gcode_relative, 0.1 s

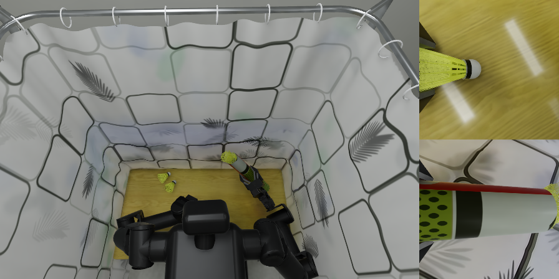R 419 -224 216, 88 48 6, 39 -78 49, 66. L 221 5 25, -9 -29 -95, -86 51 -7, 49. Camera -120 -19 1436, 52 0 -85, -2 -100 -1

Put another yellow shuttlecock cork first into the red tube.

T1 G91 G1 X0.0 Y0.0 Z0.0 A0.0 B0.0 C0.0 S24.1
T2 G91 G1 X0.0 Y0.0 Z0.0 A0.0 B0.0 C0.0 S26.5
